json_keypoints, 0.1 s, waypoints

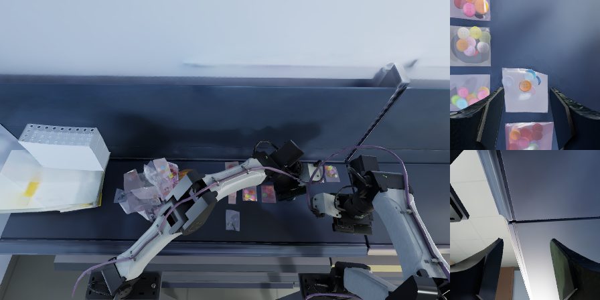R 166 -358 115, -1 0 -100, 100 -9 -1, 57. L 302 -205 29, 0 -65 -76, -100 -1 0, 56. Camera -83 35 898, 53 -1 -85, 1 -100 2
{"right": {"points": [167.0, -358.1, 235.2, 127.7, -354.1, 115.5, 204.8, -361.0, 115.0]}, "left": {"points": [301.1, -127.0, 119.7, 263.4, -205.3, 28.6, 339.6, -204.8, 28.6]}}

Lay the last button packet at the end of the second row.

{"right": {"points": [166.7, -358.9, 235.8, 127.4, -353.5, 116.2, 203.8, -361.5, 115.4]}, "left": {"points": [300.2, -130.4, 115.7, 258.0, -209.3, 25.2, 342.7, -208.5, 24.6]}}
